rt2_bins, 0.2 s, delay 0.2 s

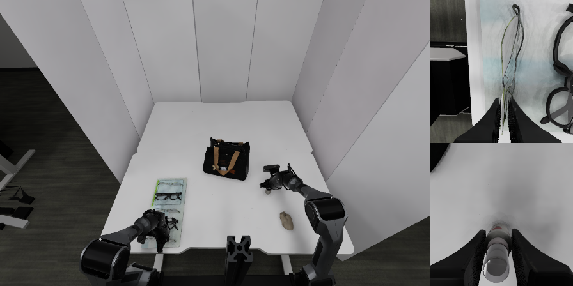R 419 -241 67, 36 6 -93, 14 -99 -1, 28. L 159 274 41, -2 0 -100, 100 2 -2, 8. Camera -126 27 973, 69 2 -72, 1 -100 -2

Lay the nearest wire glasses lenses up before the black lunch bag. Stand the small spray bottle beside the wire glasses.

0 126 132 139 128 128 131 197 128 128 140 128 128 128 252
